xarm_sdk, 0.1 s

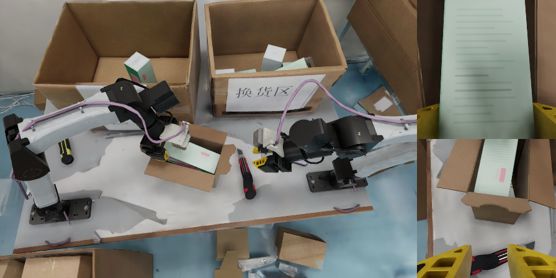R 37 -171 218, 16 76 -63, 98 -21 0, 29. L 127 77 166, -14 -28 -95, -91 41 2, 68. Camera -205 -24 865, 44 -3 -90, -11 -99 -2
right.set_servo_cartesian([36.8, -170.5, 217.9, -179.7, -50.9, 77.7])
right.set_gripper_position(261)
left.set_servo_cartesian([127.0, 77.1, 166.1, 179.1, -18.4, -114.0])
left.set_gripper_position(615)

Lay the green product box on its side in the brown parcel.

right.set_servo_cartesian([36.8, -170.5, 217.6, -179.7, -50.8, 77.8])
right.set_gripper_position(252)
left.set_servo_cartesian([132.2, 78.2, 141.5, 178.8, -12.1, -112.3])
left.set_gripper_position(450)
